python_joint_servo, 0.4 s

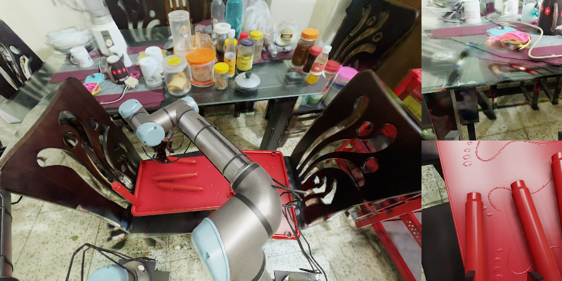R joints 132 -48 48 -80 -99 -40, 483 224 206, -2 -23 -97, -99 13 -1, 50. L joints 139 -100 113 -150 -130 -148, 374 703 436, 85 1 -52, 0 -100 -2, 87. Camera 61 -20 909, 60 6 -80, 6 -100 -3
right.servo_j([2.297, -0.836, 0.835, -1.395, -1.730, -0.693])
right.gripper.move(0.050)
left.servo_j([2.433, -1.744, 1.964, -2.620, -2.273, -2.585])
left.gripper.move(0.087)

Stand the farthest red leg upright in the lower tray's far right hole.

right.servo_j([2.302, -0.628, 0.477, -1.095, -1.845, -0.665])
right.gripper.move(0.051)
